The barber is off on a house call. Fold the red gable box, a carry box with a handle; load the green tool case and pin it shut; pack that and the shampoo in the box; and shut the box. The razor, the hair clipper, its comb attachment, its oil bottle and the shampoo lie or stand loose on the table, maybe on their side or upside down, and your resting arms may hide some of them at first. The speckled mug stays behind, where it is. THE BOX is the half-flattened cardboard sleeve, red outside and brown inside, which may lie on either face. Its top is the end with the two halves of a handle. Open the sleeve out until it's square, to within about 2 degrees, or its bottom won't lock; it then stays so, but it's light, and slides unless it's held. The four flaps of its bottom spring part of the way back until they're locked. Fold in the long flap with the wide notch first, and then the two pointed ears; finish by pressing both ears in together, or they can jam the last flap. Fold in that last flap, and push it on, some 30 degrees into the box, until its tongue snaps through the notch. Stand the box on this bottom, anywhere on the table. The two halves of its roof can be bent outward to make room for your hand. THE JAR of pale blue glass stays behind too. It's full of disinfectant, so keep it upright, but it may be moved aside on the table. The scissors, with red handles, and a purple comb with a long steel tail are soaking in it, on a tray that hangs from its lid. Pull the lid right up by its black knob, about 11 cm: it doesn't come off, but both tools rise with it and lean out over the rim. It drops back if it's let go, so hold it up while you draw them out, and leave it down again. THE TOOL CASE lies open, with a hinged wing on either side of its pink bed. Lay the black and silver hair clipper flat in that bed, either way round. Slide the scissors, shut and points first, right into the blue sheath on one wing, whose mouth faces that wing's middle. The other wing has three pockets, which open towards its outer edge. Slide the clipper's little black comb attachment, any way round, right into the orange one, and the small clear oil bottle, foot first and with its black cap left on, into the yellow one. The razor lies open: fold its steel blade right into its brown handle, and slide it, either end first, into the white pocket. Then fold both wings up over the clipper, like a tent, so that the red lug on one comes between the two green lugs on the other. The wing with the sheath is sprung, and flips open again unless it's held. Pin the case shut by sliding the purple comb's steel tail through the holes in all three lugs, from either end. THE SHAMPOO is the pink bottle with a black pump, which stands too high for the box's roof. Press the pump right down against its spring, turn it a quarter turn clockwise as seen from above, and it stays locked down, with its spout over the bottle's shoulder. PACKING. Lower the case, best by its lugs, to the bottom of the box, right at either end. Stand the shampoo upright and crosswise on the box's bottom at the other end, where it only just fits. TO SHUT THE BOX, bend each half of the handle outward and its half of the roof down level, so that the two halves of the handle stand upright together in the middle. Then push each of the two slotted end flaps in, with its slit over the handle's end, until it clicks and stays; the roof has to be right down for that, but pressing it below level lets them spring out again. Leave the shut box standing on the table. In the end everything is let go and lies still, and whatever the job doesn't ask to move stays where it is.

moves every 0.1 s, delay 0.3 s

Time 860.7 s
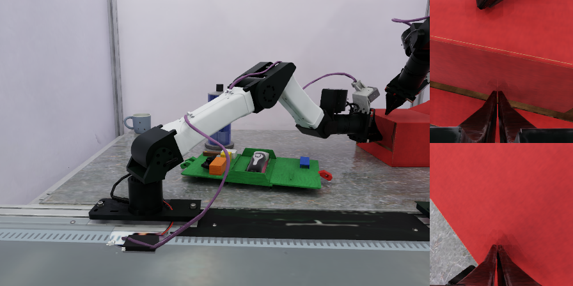C515 R628538489511575566563546438000 L626556486596505527527502404000

R491540462480497503500 L507499480499504500500
R491540462480497503500 L507497482500504499500
R491540462480497503500 L506494484500504499500
R492540462480497502500 L506493485500505499500
